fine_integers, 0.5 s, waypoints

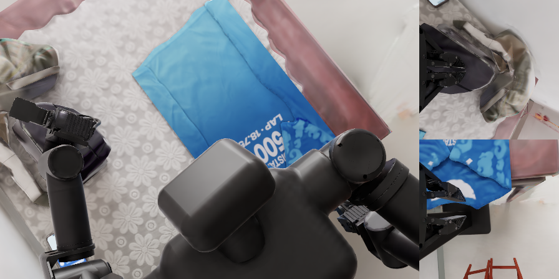R -140 -280 54, 0 0 -100, -100 5 0, 36. L 502 206 145, 36 26 -89, 58 -81 0, 9. Camera 54 25 1505, 13 -10 -99, -60 -80 0
-14024,-28041,5440,21599,-22772,8,3578,50197,20618,14538,-27874,-8910,-6548,948

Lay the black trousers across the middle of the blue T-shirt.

-14018,-28023,5440,21613,-22766,-1,3584,50384,19962,22899,-26981,-7089,-10047,0
